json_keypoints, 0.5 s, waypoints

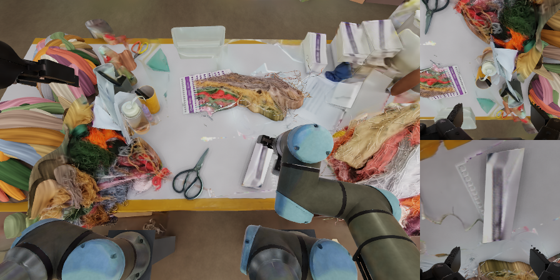R 342 -229 195, 37 -13 -92, 35 94 0, 88. L 371 340 487, 49 -1 -87, 1 100 0, 87. Camera 78 7 813, 42 0 -91, 0 -100 0
{"right": {"points": [297.1, -212.8, 305.2, 322.8, -279.2, 194.5, 360.3, -178.3, 195.1]}, "left": {"points": [312.3, 340.7, 592.0, 371.2, 393.5, 487.1, 370.6, 286.3, 487.6]}}

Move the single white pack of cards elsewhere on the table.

{"right": {"points": [296.7, -202.8, 227.9, 318.0, -269.9, 116.8, 358.9, -170.4, 116.6]}}
